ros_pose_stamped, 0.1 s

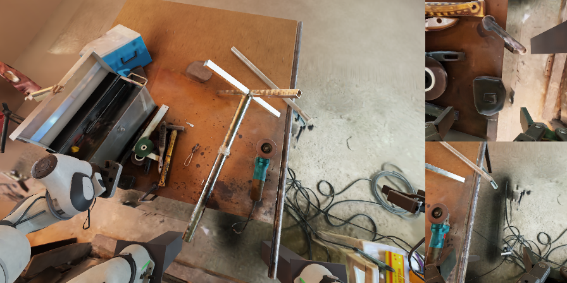R 348 -445 413, 50 2 -87, -4 -100 -4, 88. L 328 500 122, 0 -2 -100, -100 6 0, 87. Camera 266 43 934, 33 5 -94, 9 -100 -3
right_pose: {position: {x: 0.3478, y: -0.4452, z: 0.4126}, orientation: {x: -0.966, y: 0.023, z: -0.258, w: 0.015}}
right_gripper: {position: 0.0878}
left_pose: {position: {x: 0.3279, y: 0.4998, z: 0.1217}, orientation: {x: 0.686, y: -0.728, z: 0.007, w: 0.006}}
left_gripper: {position: 0.0873}

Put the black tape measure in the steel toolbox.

left_pose: {position: {x: 0.3345, y: 0.5022, z: 0.1095}, orientation: {x: 0.679, y: -0.734, z: 0.002, w: -0.003}}
left_gripper: {position: 0.0878}
